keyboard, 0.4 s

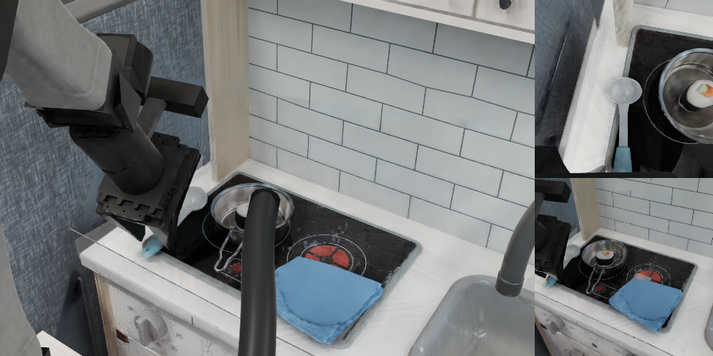R -132 496 594, 21 86 47, 92 -1 -40, 37. Camera 513, 0 57 82, 100 0 0

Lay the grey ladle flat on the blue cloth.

> r1 x31
